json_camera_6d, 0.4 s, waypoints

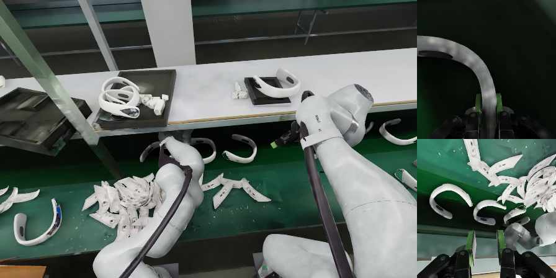R 284 19 801, -39 42 82, -77 33 -54, 32. L -301 41 1366, -56 38 73, 35 -70 63, 20. Camera 1073, -3 -64 -76
{"right": {"position": [0.284, 0.019, 0.801], "rotation": [0.498, 0.844, -0.200, -0.775, 0.329, -0.540], "gripper": 0.032}, "left": {"position": [-0.301, 0.041, 1.366], "rotation": [-0.750, -0.606, -0.265, 0.345, -0.700, 0.625], "gripper": 0.020}}

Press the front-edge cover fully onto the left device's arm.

{"right": {"position": [0.284, 0.017, 0.801], "rotation": [0.503, 0.840, -0.206, -0.775, 0.332, -0.539], "gripper": 0.032}, "left": {"position": [-0.302, 0.044, 1.368], "rotation": [-0.749, -0.607, -0.267, 0.346, -0.701, 0.624], "gripper": 0.005}}
